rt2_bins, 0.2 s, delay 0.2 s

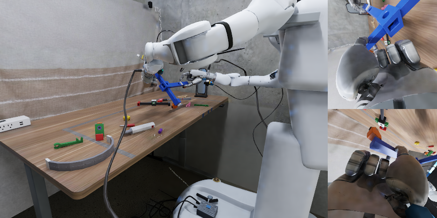R 498 -169 171, 65 38 -66, -71 -4 -71, 25, tips -48 -145 233, -46 -178 233, -20 -142 134, 1 -143 131, 21 -149 123. L 563 30 237, -20 -96 -21, 69 1 -72, 16, tips -62 152 217, -63 179 218, -32 149 122, -11 151 120, 9 157 112. Camera -16 916 329, 50 -82 -27, -85 -52 0

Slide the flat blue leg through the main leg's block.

0 127 128 127 130 127 127 255 128 128 128 128 128 128 128 128 128 128 128 128 128 128 128 129 129 128 128 128 129 255 128 128 128 128 128 128 128 128 128 128 128 128 128 128 128
